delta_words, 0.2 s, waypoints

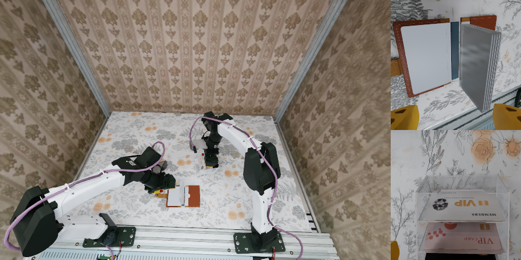R 62 733 459, -24 97 -7, -11 4 99, 92. L -112 731 293, 52 85 0, 85 -52 2, 56. Camera 837, 1 76 65, 100 -1 0

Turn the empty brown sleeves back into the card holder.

R up 17 near 9 tipaway 1 cw 2 tipleft 2 open 1 L tipaway 0 open 1
